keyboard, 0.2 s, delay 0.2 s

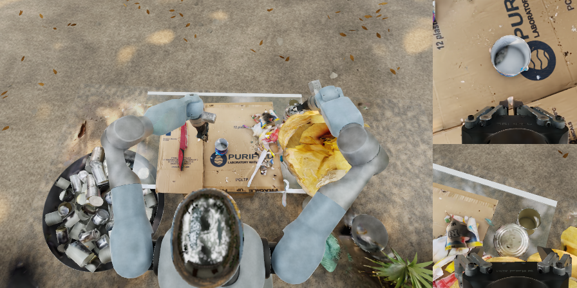R 380 1092 719, -14 90 41, 95 0 32, 90. L -76 1174 589, 15 99 -5, -30 0 -95, 10. Camera 1692, -2 90 44, 100 2 0

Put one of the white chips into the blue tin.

L> r1 x4
